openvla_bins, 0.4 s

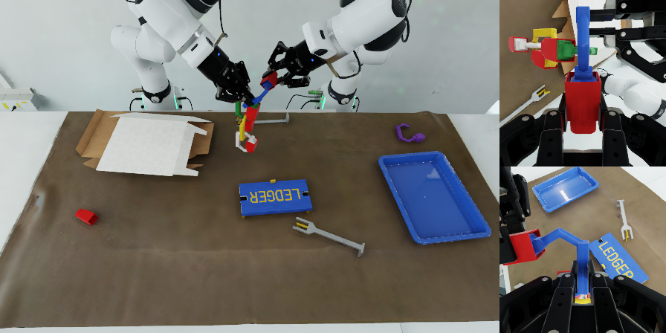R 0 -178 793, 67 57 48, -40 82 -42, 14. L 57 -242 812, -70 25 67, -66 -60 -46, 31. Camera 876, 2 -58 -82

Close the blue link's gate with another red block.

126 123 138 161 157 151 1 125 129 132 104 106 111 0
